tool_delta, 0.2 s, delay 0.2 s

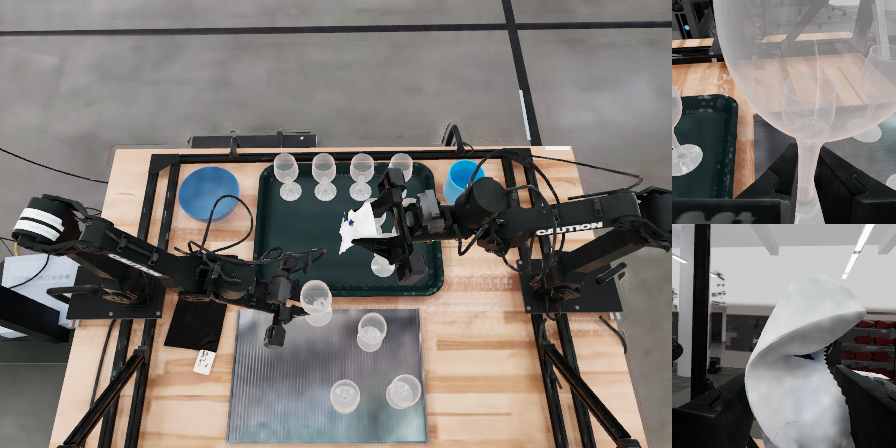R 21 636 288, -95 -26 -17, -17 -4 99, 39. L -47 880 228, 93 35 -12, -13 0 -99, 8. Camera 1047, -1 91 42, 100 1 0

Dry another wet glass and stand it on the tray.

R500500500500500500496 L577460458509500497492
